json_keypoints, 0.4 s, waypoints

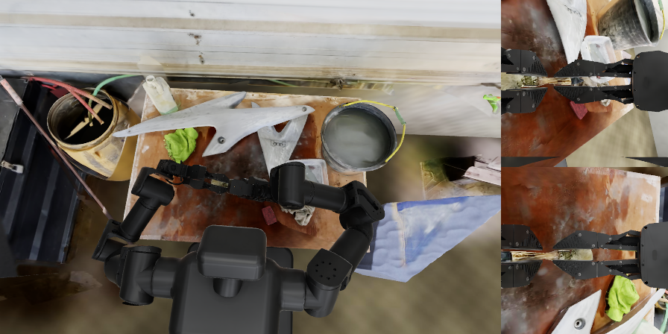R 324 7 127, 21 45 -87, 98 -12 17, 16. L 331 58 126, 0 -76 -65, -98 14 -17, 18. Camera 61 -46 1273, 29 1 -96, 7 -100 1
{"right": {"points": [299.5, -46.6, 231.3, 306.8, 9.0, 123.7, 342.0, 4.6, 129.9]}, "left": {"points": [330.4, 149.5, 204.0, 312.2, 60.8, 123.0, 349.2, 55.6, 129.3]}}

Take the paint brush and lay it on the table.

{"right": {"points": [298.8, -46.3, 231.5, 290.3, 10.5, 120.5, 358.3, 2.1, 132.9]}, "left": {"points": [329.8, 148.9, 204.5, 318.5, 58.7, 125.3, 340.4, 55.6, 128.9]}}
